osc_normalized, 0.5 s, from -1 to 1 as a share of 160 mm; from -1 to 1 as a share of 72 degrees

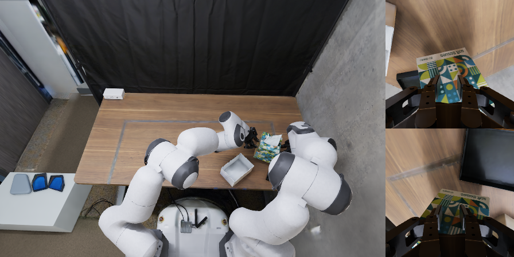R 479 -494 144, 41 29 -86, -88 35 -31, 28. L 517 -350 151, 1 -64 -77, 89 -34 30, 28. Camera -128 -2 1236, 56 1 -83, 2 -100 0

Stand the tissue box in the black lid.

[-0.324, -0.261, -0.010, -0.002, -0.002, -0.119, 0.33, -0.243, -0.305, -0.012, 0.000, 0.001, -0.122, 0.35]
